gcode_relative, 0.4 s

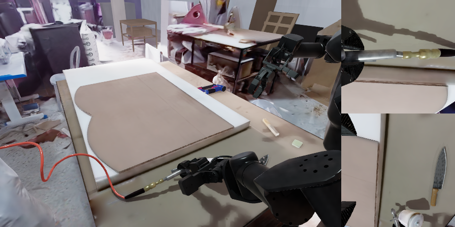R 353 -133 253, 24 51 -83, 6 84 53, 105. L 438 344 77, 74 -16 -66, 63 -18 75, 21. Camera 129 820 716, 52 -67 -53, -79 -61 0

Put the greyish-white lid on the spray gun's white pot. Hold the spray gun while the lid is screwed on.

T1 G91 G1 X0.3 Y-0.4 Z-0.1 A0.0 B0.0 C0.0 S105.0
T2 G91 G1 X0.7 Y33.7 Z-6.7 A-2.6 B-6.4 C-0.2 S0.0
